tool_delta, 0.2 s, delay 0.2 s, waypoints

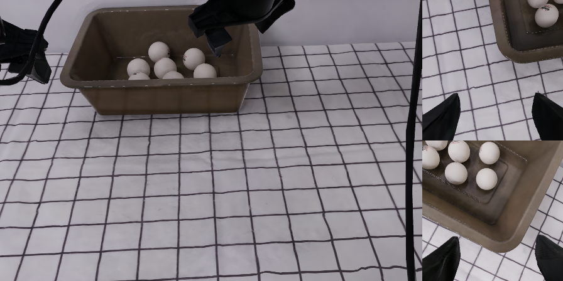R 26 278 454, -10 89 45, 86 -15 48, 64. L -253 291 406, 8 89 44, 98 0 -18, 62. Camera 443, -2 73 69, 100 3 0

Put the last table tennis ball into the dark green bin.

done
